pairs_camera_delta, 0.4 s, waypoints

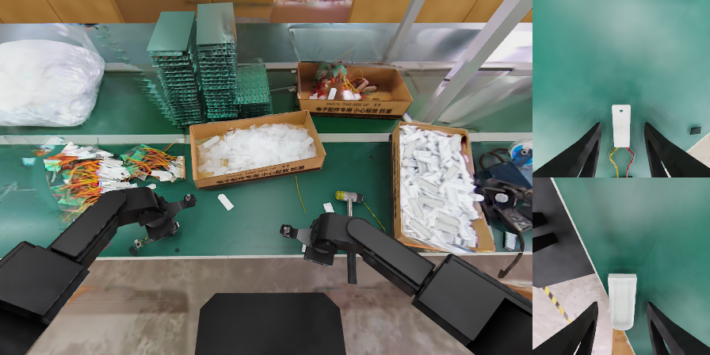R 138 202 657, 0 51 86, 29 -83 48, 47. L -283 146 688, -1 50 87, 50 75 -43, 42. Base. Camera 682, 1 -50 -87

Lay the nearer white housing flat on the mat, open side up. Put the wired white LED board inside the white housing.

R: position x=-4 y=-1 z=+0 rotation rx=+0.2 ry=-0.2 rz=+0.0 grip=+1 | L: position x=-1 y=+1 z=+2 rotation rx=+0.1 ry=-0.5 rz=-0.6 grip=-1
